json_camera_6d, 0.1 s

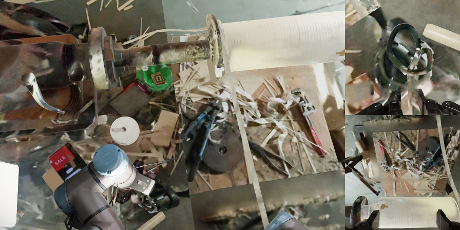R 428 -33 770, -4 -17 98, -100 8 -3, 88. L -119 225 1118, 9 39 92, -44 84 -31, 28. Camera 1153, 0 -35 -94
{"right": {"position": [0.428, -0.033, 0.770], "rotation": [0.078, 0.982, 0.173, -0.996, 0.084, -0.027], "gripper": 0.088}, "left": {"position": [-0.119, 0.225, 1.118], "rotation": [0.892, 0.376, -0.250, -0.442, 0.841, -0.312], "gripper": 0.028}}

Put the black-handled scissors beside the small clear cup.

{"right": {"position": [0.428, -0.033, 0.770], "rotation": [0.078, 0.982, 0.173, -0.996, 0.084, -0.027], "gripper": 0.088}, "left": {"position": [-0.118, 0.229, 1.125], "rotation": [0.892, 0.377, -0.250, -0.443, 0.839, -0.315], "gripper": 0.028}}
